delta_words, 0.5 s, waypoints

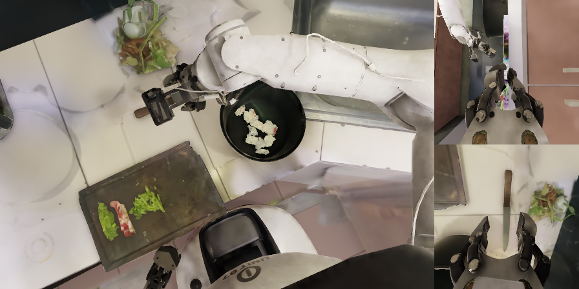R -90 685 250, -50 86 2, -43 -27 86, 59. L -112 781 -114, 43 0 90, 1 100 0, 3. Camera 786, 0 98 19, 100 0 0

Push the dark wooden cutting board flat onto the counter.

R right 0 tipaway 0 open 1 L left 6 up 1 away 14 ccw 1
